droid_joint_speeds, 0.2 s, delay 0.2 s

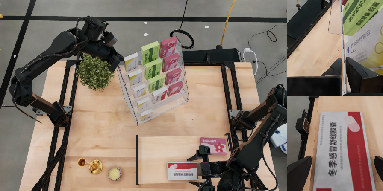R joints 55 88 65 -35 34 44, -241 -164 177, -2 70 -71, 100 2 0, 78. L joints 41 84 92 -55 19 -1, 195 126 323, 15 -71 -69, -86 -44 27, 3. Camera -291 17 1058, 39 2 -92, 2 -100 -1

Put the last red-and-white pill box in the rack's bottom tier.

[0.01, 0.01, -0.03, 0.02, 0.03, 0.02, 0.09, 0.00, 0.00, 0.00, 0.00, 0.00, 0.00, 1.00]
